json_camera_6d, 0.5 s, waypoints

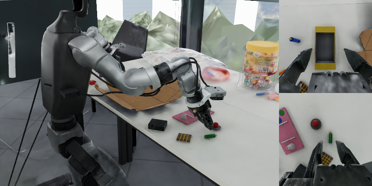R 214 99 908, 42 78 47, 28 38 -88, 34. L -103 -125 1437, 46 67 58, 53 32 -78, 86. Camera 479, -1 -93 -37
{"right": {"position": [0.214, 0.099, 0.908], "rotation": [0.864, -0.500, 0.060, 0.280, 0.377, -0.883], "gripper": 0.034}, "left": {"position": [-0.103, -0.125, 1.437], "rotation": [0.707, -0.676, 0.210, 0.534, 0.316, -0.784], "gripper": 0.086}}

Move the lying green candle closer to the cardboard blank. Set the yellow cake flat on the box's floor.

{"right": {"position": [0.215, 0.098, 0.903], "rotation": [0.862, -0.504, 0.059, 0.274, 0.363, -0.891], "gripper": 0.033}, "left": {"position": [-0.104, -0.126, 1.438], "rotation": [0.702, -0.679, 0.216, 0.540, 0.308, -0.784], "gripper": 0.086}}
